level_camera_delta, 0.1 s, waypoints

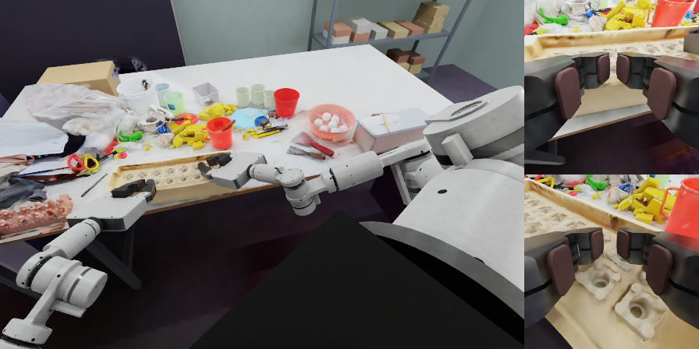R -232 708 697, -69 45 57, 64 3 76, 27. L -415 682 575, 3 47 88, 100 -1 -3, 22. Base. Head -42 48. Camera 785, -1 74 67, 100 1 0

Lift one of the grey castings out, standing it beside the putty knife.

R500500500500501499493 L500500500498500500501 B500500500 E501500
